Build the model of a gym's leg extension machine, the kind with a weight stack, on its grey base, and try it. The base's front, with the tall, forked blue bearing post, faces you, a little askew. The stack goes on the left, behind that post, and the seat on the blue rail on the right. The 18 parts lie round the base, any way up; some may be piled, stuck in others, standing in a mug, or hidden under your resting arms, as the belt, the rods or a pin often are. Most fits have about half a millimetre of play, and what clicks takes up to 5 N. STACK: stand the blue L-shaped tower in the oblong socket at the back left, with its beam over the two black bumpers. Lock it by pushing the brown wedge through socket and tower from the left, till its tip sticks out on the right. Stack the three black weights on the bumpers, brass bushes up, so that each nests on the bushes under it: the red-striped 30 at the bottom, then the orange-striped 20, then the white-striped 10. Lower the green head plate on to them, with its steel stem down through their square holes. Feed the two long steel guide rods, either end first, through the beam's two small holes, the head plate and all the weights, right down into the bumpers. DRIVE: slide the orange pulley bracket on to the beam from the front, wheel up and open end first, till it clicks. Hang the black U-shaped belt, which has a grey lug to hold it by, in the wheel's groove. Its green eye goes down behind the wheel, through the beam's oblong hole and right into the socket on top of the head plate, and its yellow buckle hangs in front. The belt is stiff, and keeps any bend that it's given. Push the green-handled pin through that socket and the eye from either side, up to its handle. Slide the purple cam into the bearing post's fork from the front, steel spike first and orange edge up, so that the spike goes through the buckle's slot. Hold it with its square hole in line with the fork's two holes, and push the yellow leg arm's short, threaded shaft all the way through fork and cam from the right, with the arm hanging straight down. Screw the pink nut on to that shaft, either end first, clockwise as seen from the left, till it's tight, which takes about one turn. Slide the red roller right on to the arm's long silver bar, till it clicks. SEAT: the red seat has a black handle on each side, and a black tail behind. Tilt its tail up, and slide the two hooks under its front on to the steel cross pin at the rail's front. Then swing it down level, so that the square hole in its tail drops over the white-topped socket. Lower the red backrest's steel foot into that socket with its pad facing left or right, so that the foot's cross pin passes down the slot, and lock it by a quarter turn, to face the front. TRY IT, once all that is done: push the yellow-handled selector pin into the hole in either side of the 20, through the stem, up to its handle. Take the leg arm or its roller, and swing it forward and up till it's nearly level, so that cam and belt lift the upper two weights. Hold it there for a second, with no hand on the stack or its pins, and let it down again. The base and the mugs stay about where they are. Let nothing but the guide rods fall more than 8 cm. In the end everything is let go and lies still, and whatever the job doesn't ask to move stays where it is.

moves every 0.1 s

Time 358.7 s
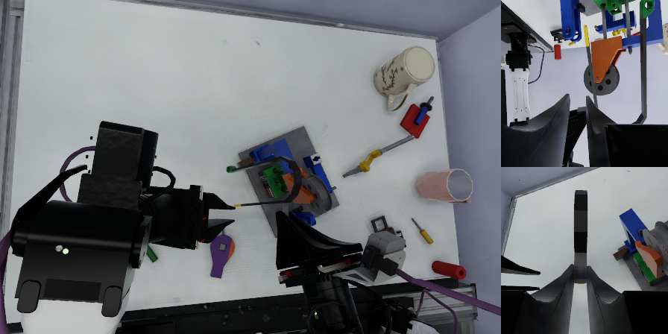C575 R536604246484527595591541504012 L514615244558581504506491599016

R521455496501487487490 L481507494517508508500
R522460495501486485490 L481510496517508508500
R524461494502486485490 L481510496518508509500
R525461493503486485490 L481508496519508510500
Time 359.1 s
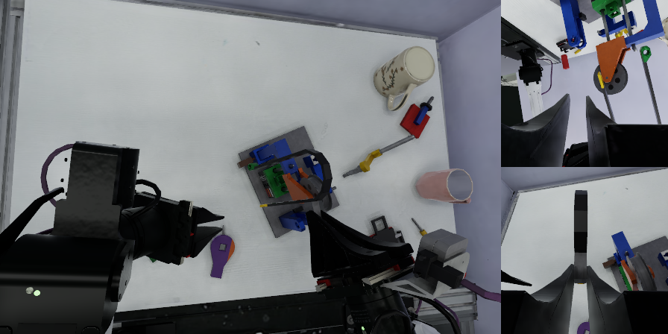C575 R542590246477527593594529515012 L510615241555583512513478597016

R525463492503486485490 L481508496519508510500
R527463490504485486490 L480509497518508511500
R528463489505485486490 L479510497518508511500
R528466488505486486490 L480511499517508511500
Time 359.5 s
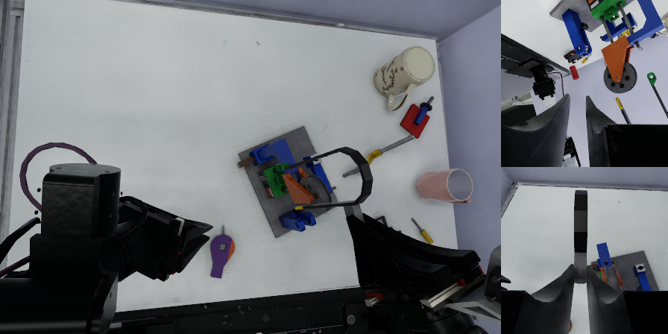C575 R550579245470526592595516527012 L505615238550584521522464591016

R529465486506486487490 L478511497519509513500
R530466486507486487490 L476511497521510515500
R521479488505489490490 L480510499517508512500
R514492490504491492490 L478510499518508513500
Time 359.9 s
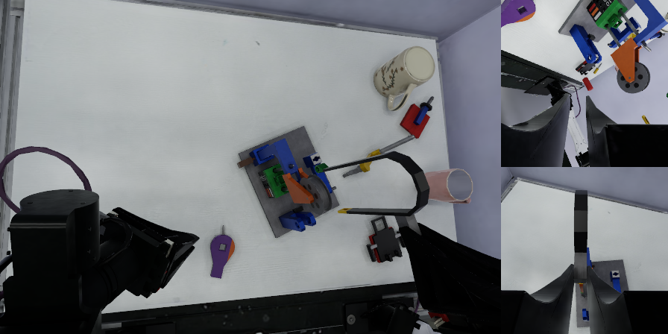C575 R559569243464524590593505536012 L500615235545584530532453582016

R507505492502492494490 L477512500519509515500
R502516495501494496490 L473515499520509518500
R499522497500496498490 L471513498522510520500
R496516499501497500490 L471512499522510520500
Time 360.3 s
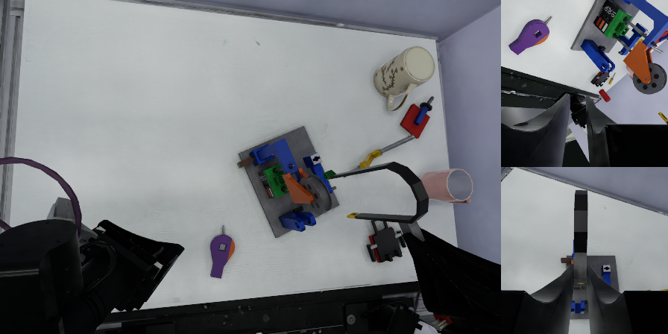C575 R562573241462527589592498540012 L494617231538583540545446571016

R493505500502498503490 L472512501520509520500
R493498501502498505490 L476512504516508517500
R494496500502498505490 L479511506514506516500
R494497500502498504490 L481511507512505514500
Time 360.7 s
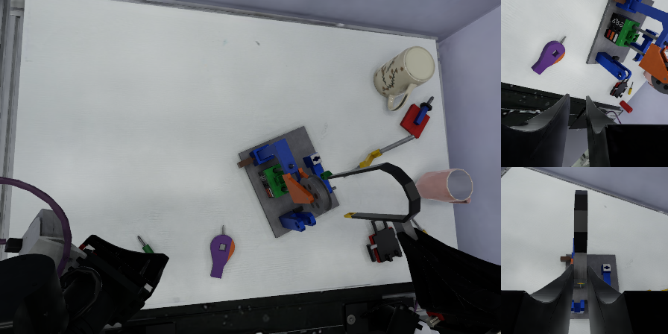C575 R561574241462527588591498541012 L489618229531582549557443560016

R495497500502498504490 L483511507511504513500
R496497500501499504490 L483509507510503513500
R497497500501499503490 L485508508509502511500
R498498500 L485508508508502511500
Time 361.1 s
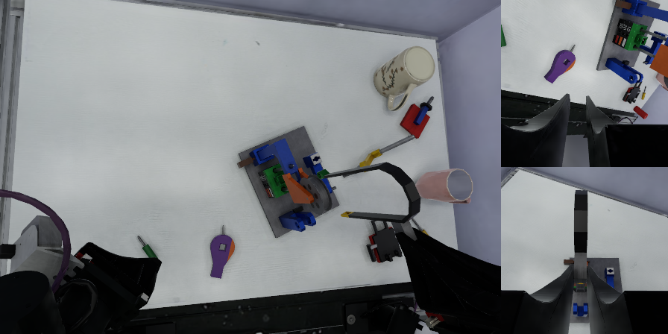C575 R560573241460524588591500542012 L486619228526581553564444553016

L485509508508502511500
L486508509507501509500
L489507509506500507500
L491506510505500506500
